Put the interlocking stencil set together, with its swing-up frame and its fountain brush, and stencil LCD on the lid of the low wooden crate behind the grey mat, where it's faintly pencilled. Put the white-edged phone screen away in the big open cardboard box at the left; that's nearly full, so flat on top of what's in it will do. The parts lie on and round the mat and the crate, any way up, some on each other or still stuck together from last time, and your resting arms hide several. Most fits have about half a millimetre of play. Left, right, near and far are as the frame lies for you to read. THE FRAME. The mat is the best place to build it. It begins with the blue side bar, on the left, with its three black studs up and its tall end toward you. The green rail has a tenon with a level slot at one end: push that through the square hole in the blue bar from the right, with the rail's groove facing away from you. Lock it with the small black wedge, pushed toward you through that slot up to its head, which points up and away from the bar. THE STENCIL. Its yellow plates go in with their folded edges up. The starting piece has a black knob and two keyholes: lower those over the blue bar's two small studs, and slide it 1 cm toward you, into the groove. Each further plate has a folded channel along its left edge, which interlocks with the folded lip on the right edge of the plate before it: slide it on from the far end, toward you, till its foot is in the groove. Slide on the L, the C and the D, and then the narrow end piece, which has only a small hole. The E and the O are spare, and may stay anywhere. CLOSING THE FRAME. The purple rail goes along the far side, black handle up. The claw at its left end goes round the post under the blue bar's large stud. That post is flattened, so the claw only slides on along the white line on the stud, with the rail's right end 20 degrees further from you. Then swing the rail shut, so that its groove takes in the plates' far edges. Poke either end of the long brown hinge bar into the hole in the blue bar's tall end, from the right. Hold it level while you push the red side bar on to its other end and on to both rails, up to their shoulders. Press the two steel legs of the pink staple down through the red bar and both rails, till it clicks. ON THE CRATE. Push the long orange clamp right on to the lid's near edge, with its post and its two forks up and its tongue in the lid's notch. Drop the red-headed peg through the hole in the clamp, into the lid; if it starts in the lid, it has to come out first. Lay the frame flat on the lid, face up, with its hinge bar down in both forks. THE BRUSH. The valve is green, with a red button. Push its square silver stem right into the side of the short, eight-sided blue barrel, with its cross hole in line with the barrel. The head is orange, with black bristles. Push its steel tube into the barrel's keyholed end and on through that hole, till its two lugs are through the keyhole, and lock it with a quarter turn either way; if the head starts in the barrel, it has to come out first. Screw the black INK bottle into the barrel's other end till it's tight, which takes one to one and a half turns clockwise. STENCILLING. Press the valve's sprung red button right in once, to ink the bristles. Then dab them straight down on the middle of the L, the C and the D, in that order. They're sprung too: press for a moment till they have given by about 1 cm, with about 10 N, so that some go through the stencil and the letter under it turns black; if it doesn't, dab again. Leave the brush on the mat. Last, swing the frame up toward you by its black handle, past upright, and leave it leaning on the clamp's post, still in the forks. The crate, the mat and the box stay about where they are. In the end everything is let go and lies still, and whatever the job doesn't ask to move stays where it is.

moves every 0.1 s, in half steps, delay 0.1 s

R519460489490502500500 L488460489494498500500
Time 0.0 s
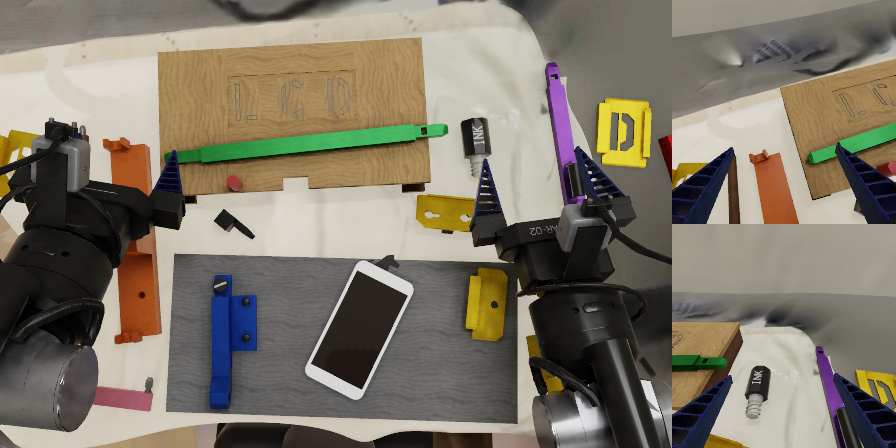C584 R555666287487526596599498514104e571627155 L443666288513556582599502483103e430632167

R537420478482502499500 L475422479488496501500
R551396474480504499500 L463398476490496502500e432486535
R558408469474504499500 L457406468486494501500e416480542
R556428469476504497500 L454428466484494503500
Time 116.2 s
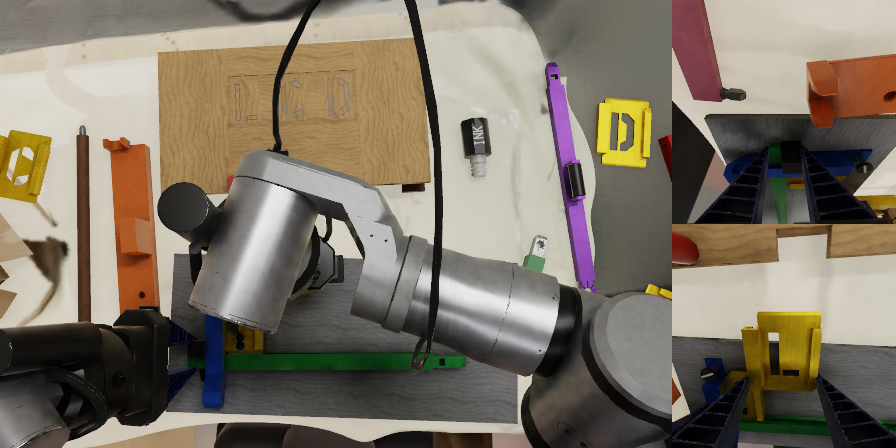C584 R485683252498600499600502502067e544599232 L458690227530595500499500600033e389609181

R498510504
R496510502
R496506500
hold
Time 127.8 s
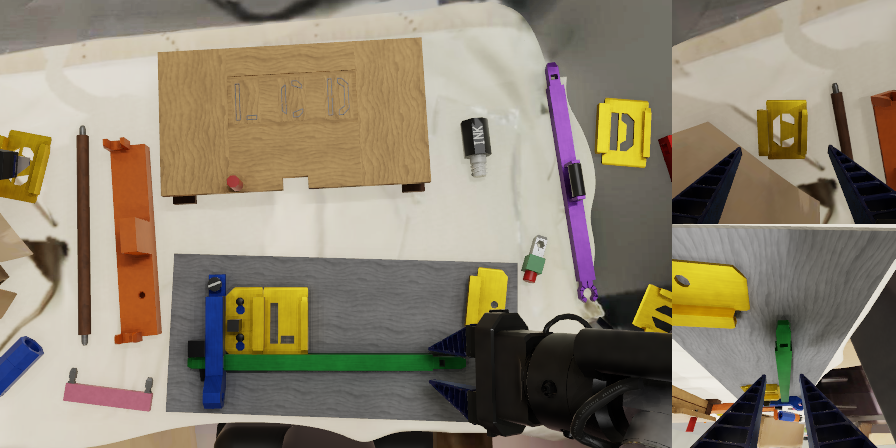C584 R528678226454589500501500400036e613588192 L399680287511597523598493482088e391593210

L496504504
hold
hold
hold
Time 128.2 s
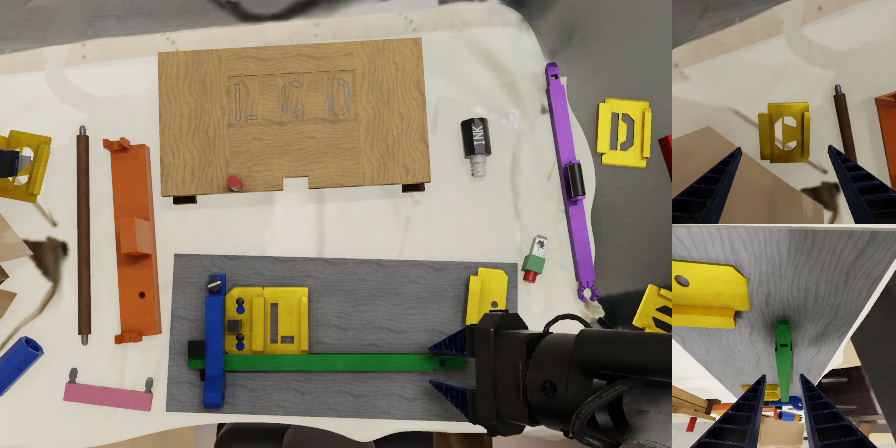C584 R528678226454589500501500400036e613589192 L399680288511597523598493482088e392594212

R492514498 L500520504500502502500
R486526497 L504536508
R488524495 L508534504500500502500
R492520498 L502524506
R492518498 L502522506
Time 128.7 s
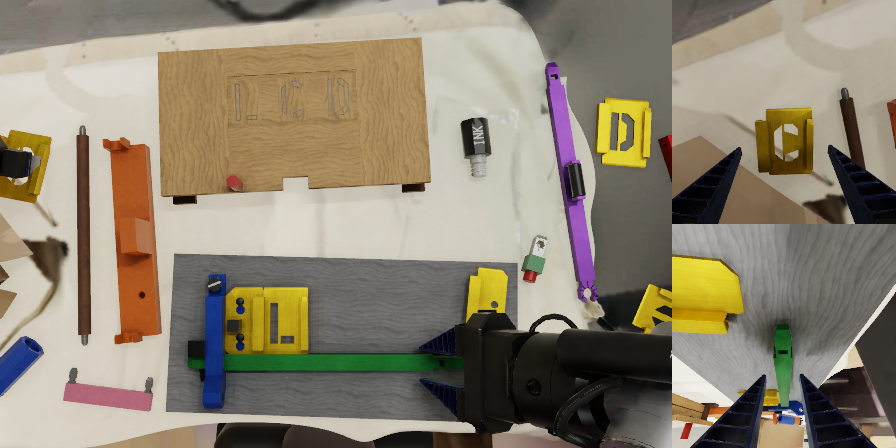C584 R526682226454589500501500400036e612592192 L400686289510597524598495481088e395596213

R494516498 L502522504
R496512500 L502518504
R496512500 L502514504
R494512498 L502514504
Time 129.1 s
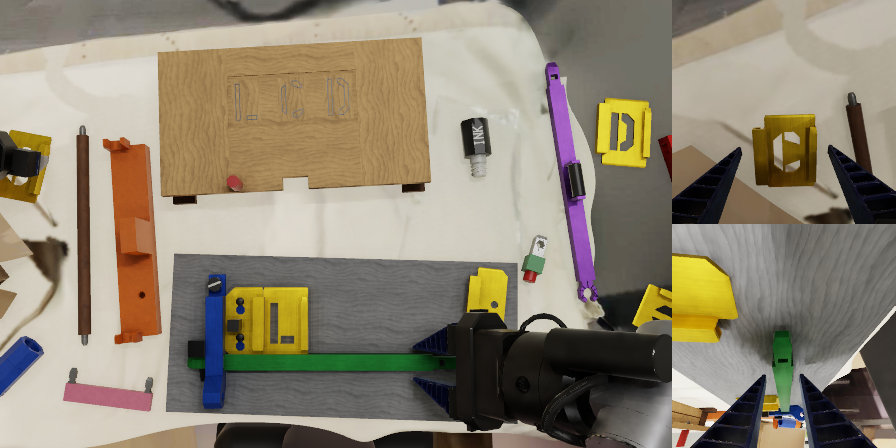C584 R524685226454589500500500400036e610595192 L400690290510597524598495481088e398598215

R498506498 L500508502
R498506500 L500508502
R496510500 L500510504
R498508500500500500464 L502508500500500500460
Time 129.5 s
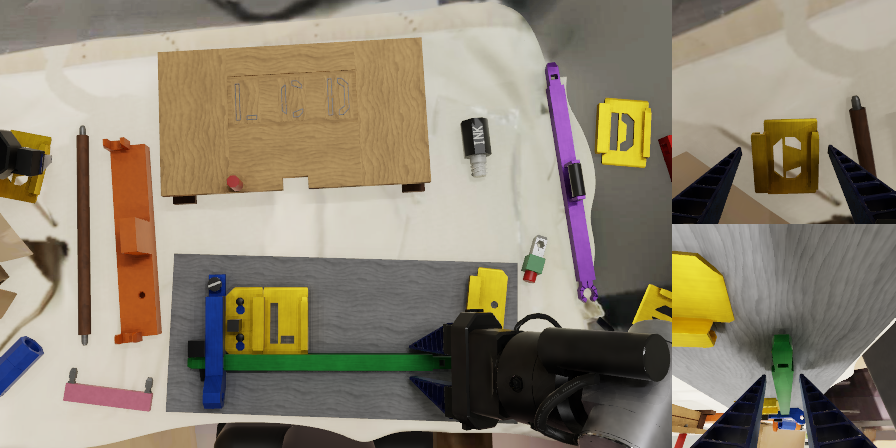C584 R524686225454589500501500400036e610596192 L400692290509597524598495481088e399599216

R500502500500500500464 L500502500500500500460
R502500498500500500480 L500500500500500500460
R502500498502500500482 L498500498500500500460
R502500498502500498482 L498500498500500500460
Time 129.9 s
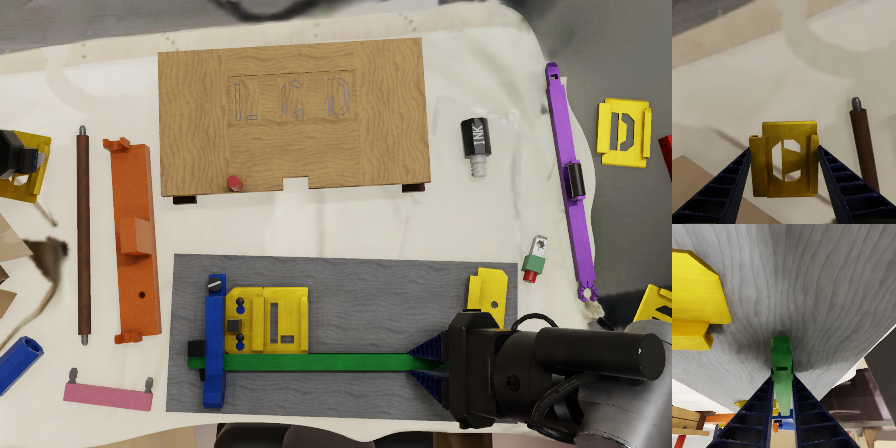C584 R523687226454589500500500400019e609596192 L401692291510597524598495480067e400599216

R502500498500500498482 L498502498500500500460
R500502500
hold
hold
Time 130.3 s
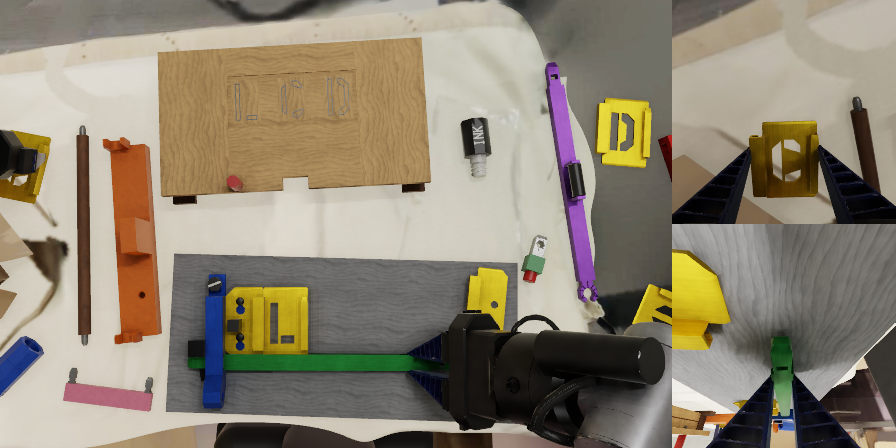C584 R523687225454589500500500400019e609596192 L400693291509597524598495480067e399599216

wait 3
L502466500
L502432498
L535418490502498500490
L571426471
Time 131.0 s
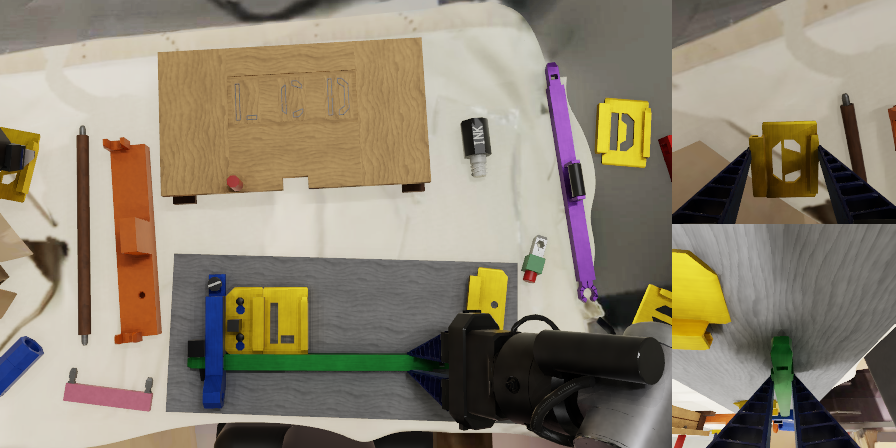C584 R523687225454589500500500400019e609596192 L401684290509597524598495483067e395596214

L580444468500502500490
L565456473
L559462475500498500490
L539474484
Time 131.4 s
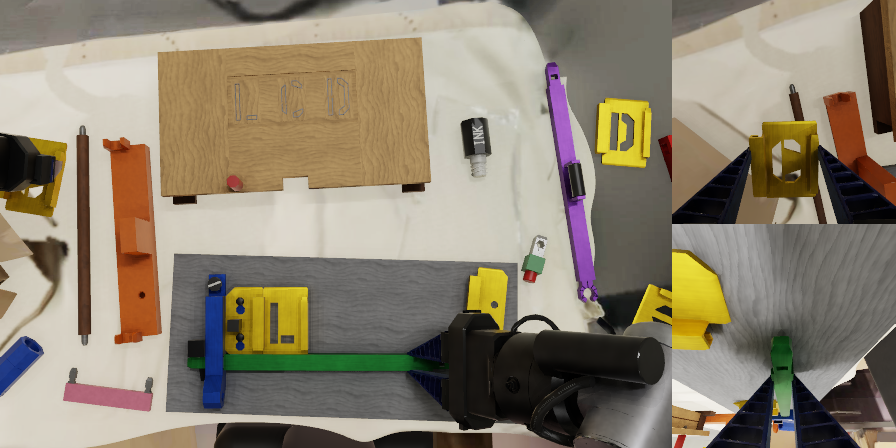C584 R523687225454589500500500400019e609596192 L415673283509597524599495485067e389592209

L541476484
L549472478502498502490
L563468477502498500490e506510500
L543478484e508512502
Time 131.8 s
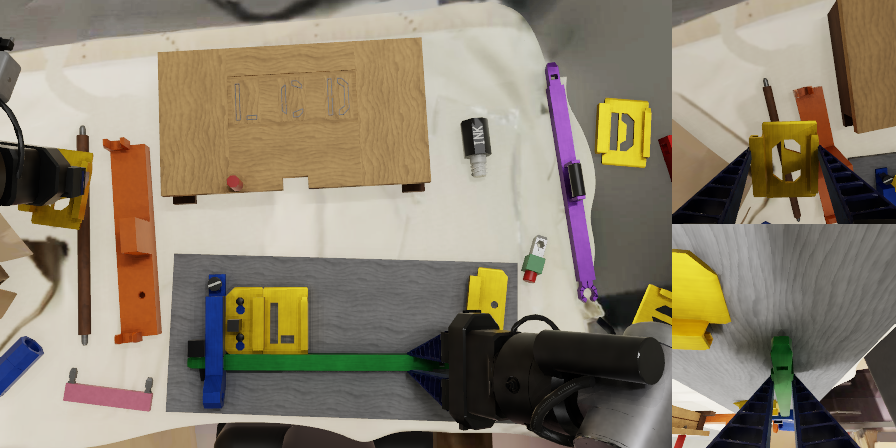C584 R523687225454589500500500400019e609596192 L425668279508597524599495487067e389592209

L547480484
L555478481500496502490
L571476479
L549482488
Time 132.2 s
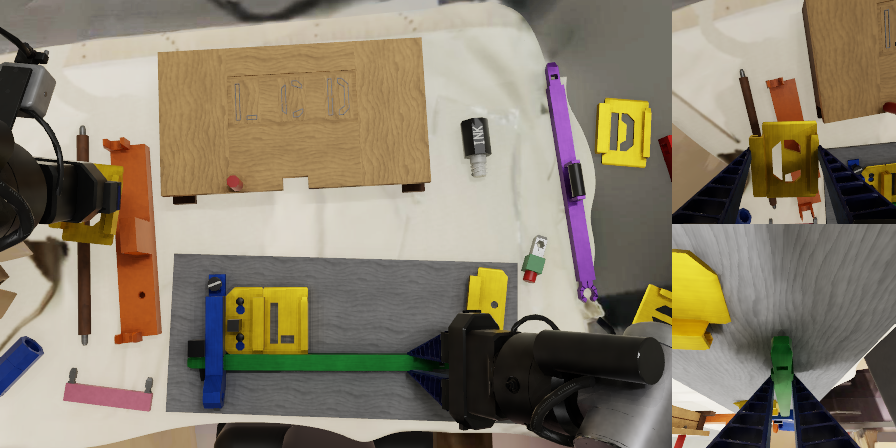C584 R523687225454589500500500400019e609596192 L437663274507597524599495489067e391594210

L547488488502500500490
L559492485502496500490
L575490482500498500490
L549492488
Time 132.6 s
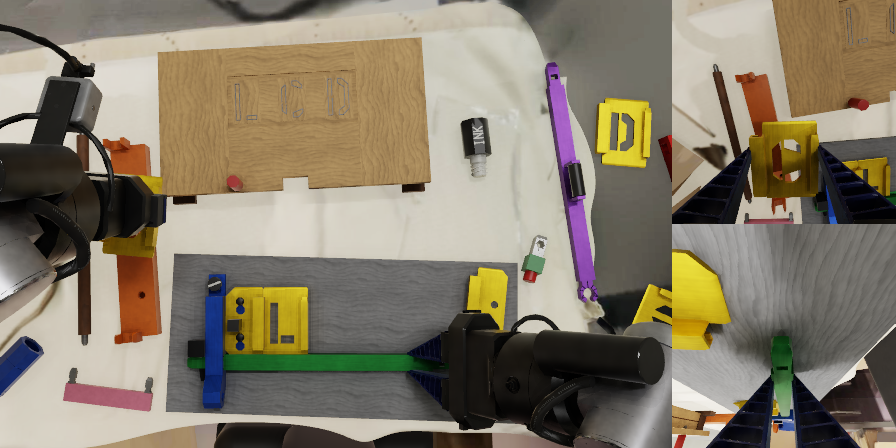C584 R523687225454589500500500400019e609596192 L447662271507597524600495491067e395597213

L549496490502500500490
L559504487502496500490
L575506484
L548502492
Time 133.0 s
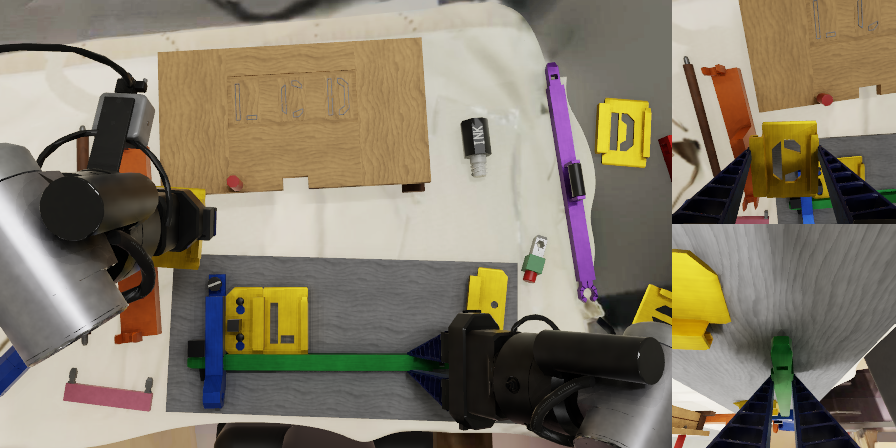C584 R523687225454589500500500400019e609596192 L459663268507597524600495493067e402600217

L546508492502498502490e527496525
L556514493e539500528
L571518489500498500490
L544512494
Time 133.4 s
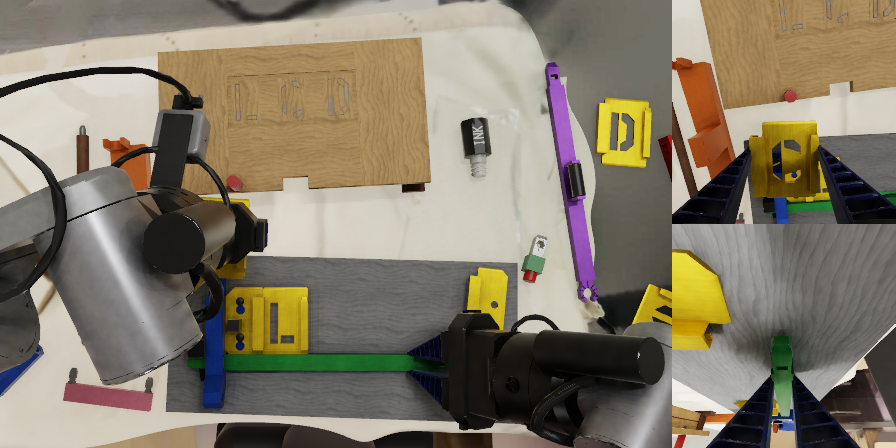C584 R523687225454589500500500400019e609596192 L470666266506597525600495495067e409602221

L542516496
L554522497502496502490e543504520
L569528489e553504523
L542516498
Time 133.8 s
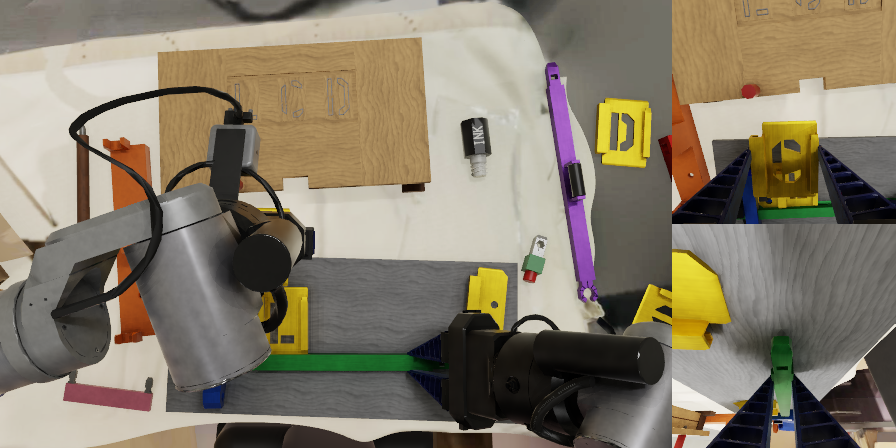C584 R523687225454589500500500400019e609596192 L481670263505597524600495498067e418605224

L540518498502498500490
L550524500
L554526493500498500490
L540520498
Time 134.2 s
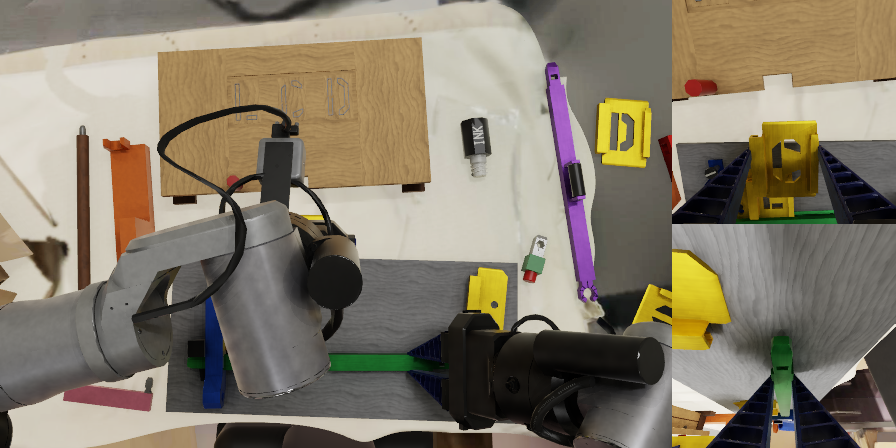C584 R523687225454589500500500400019e609596192 L492676262505597525600495499067e427607226

L524510501
L512514503e512494509
L508518504e508494506
L506520502
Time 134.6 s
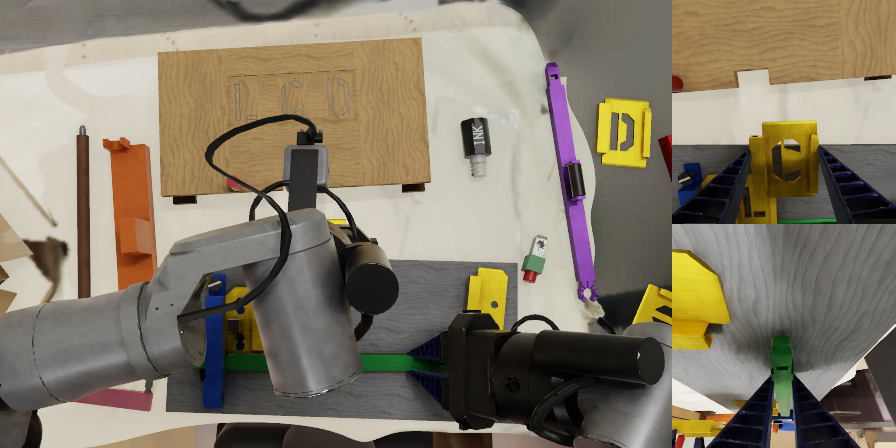C584 R523687225454589500500500400019e609596192 L496679261505597525600495500067e432608226

L506516504
L506512502
L504512500
L506514500
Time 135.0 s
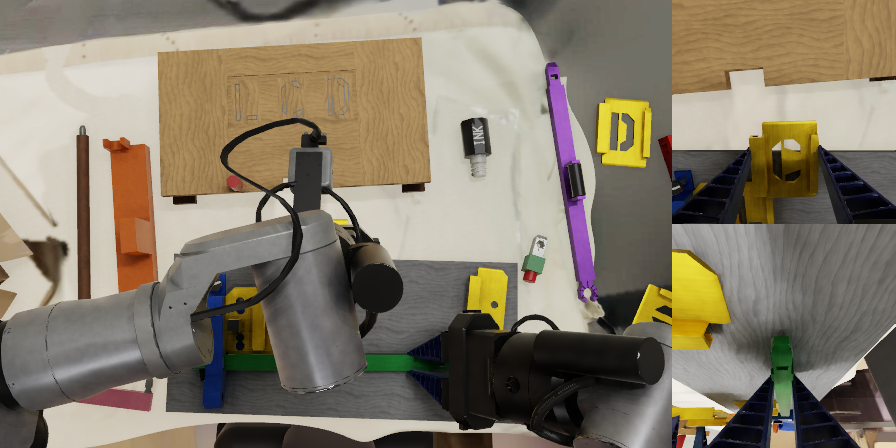C584 R523687225454589500500500400019e609596192 L497683262505597525600495500067e433609226

L504514500
L502508502
hold
hold
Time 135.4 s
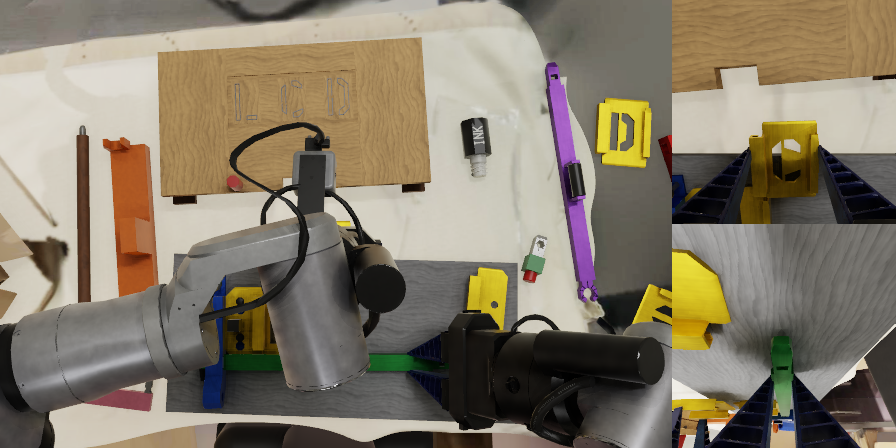C584 R523687225454589500500500400019e609596192 L498685262505597525600495500067e434609225

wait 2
L504506500500498500490
L506510500
L504510500
L498508494
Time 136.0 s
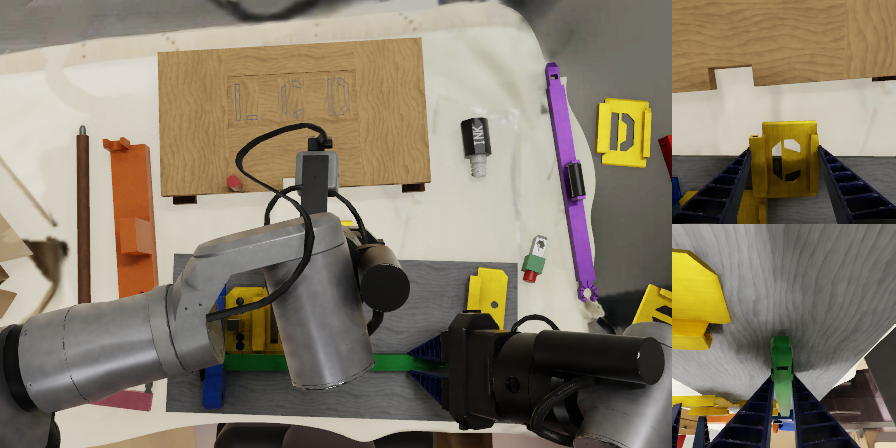C584 R523687225454589500500500400019e609596192 L499686262504597525600495500067e435610225

L497506488
L497504488
L496502490
L497500488
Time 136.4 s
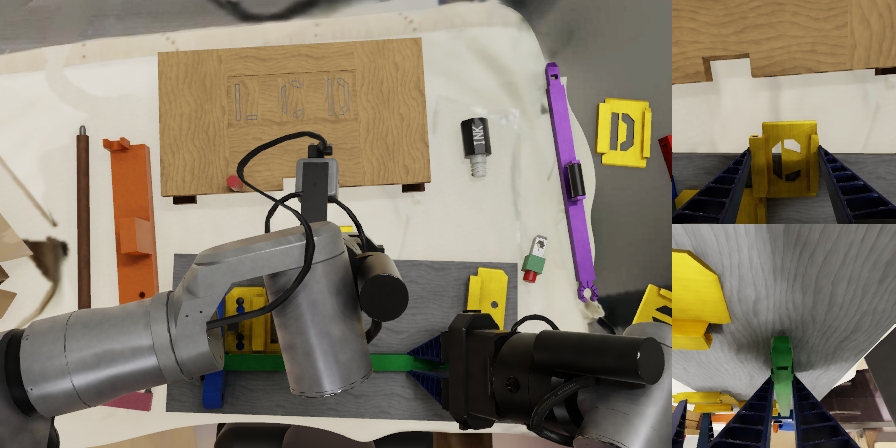C584 R523687225454589500500500400019e609596192 L499687260505597525600495500067e434610224

L497500486
L497502488
L497502486
L497500486
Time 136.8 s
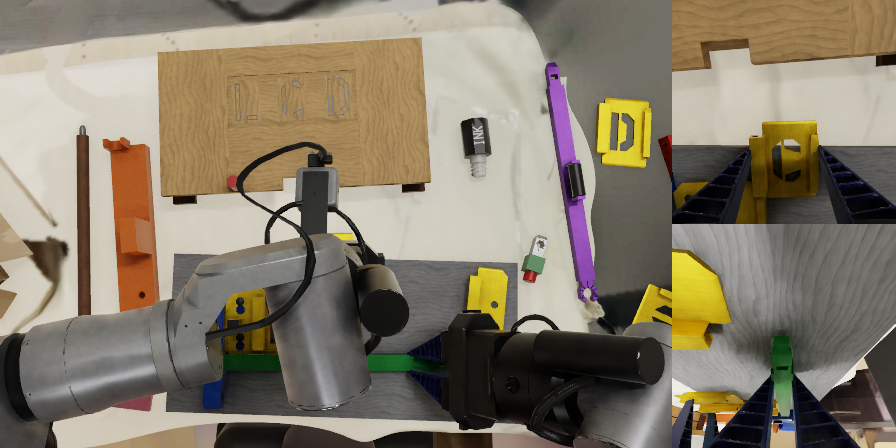C584 R523687225454589500500500400019e609596192 L499687258505597525600495500067e434611224

L497500486
L497502486
L497502488
L497500486
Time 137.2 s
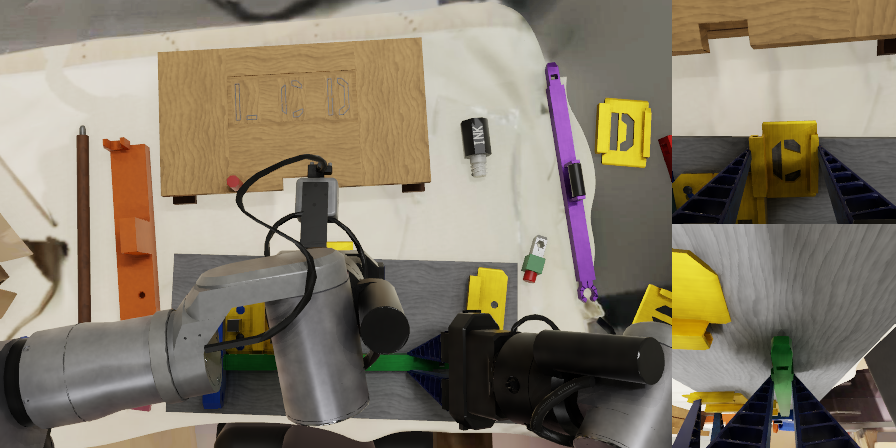C584 R523687225454589500500500400019e609596192 L499687255505597525600495500067e433612223

L497500486
L499502488
L497502488
L497500484
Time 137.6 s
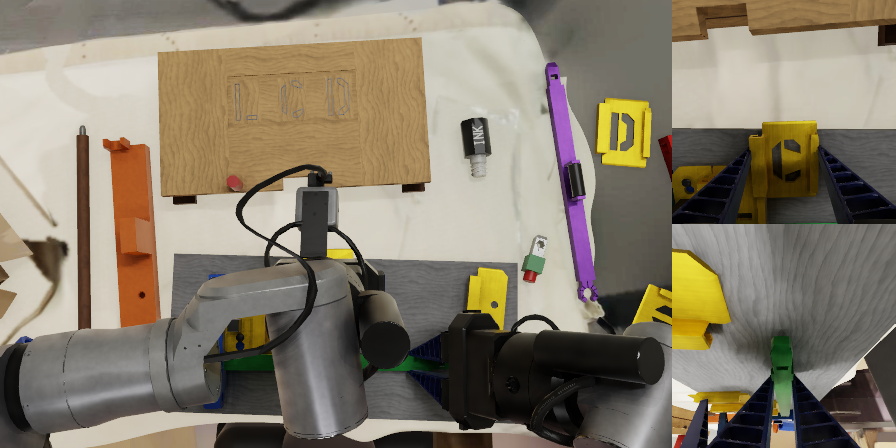C584 R523687225454589500500500400019e609596192 L499687253505597525600495500067e433612222

L497500486
L499502486
L497502486
L497500486e494494504
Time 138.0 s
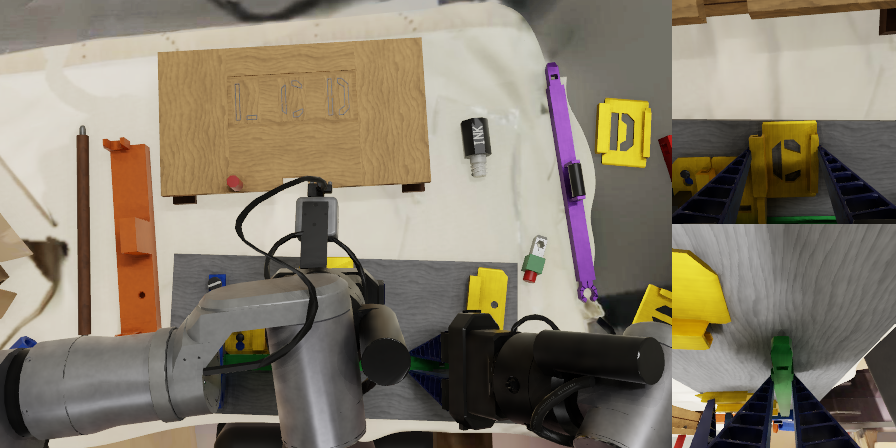C584 R523687225454589500500500400019e609596192 L499687250505597525600495500067e432613222

L497500486e494494506
L499500486
L499502486
L499502486
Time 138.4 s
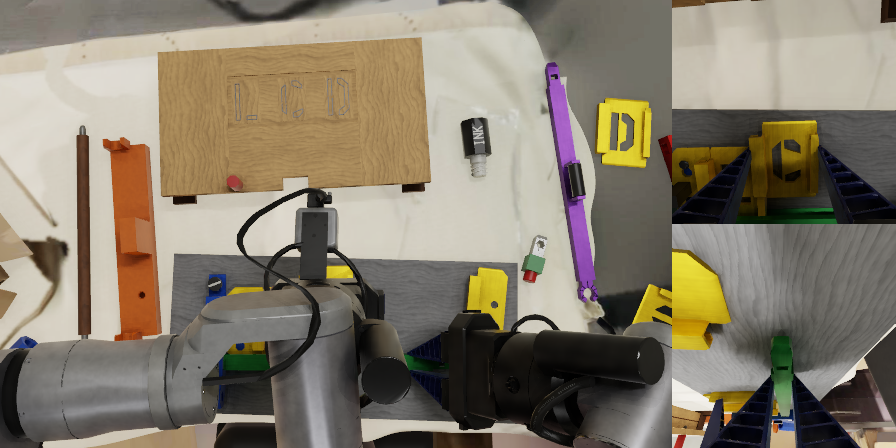C584 R523687225454589500500500400019e609596192 L499687248505597525600495501067e432613222

L499500484
L497500486
L499500486
L499500486
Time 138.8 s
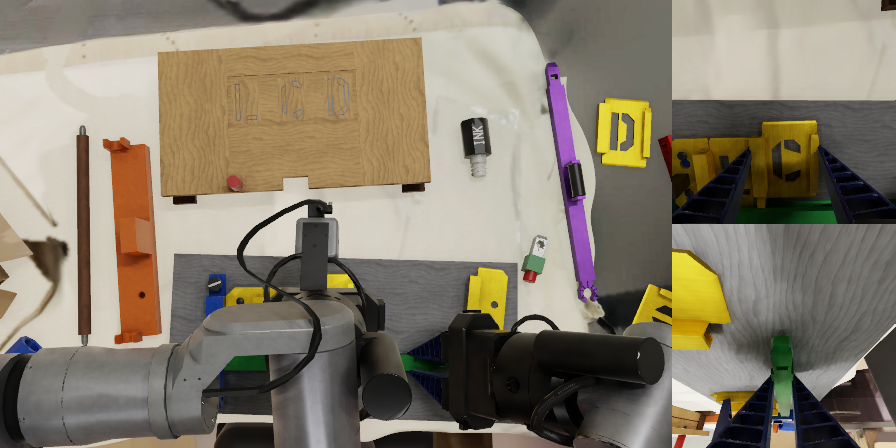C584 R523687225454589500500500400019e609596192 L499687245505597525600495500067e432613221

L499502486
L499502486e496494506
L499500484e498492508
L499500486
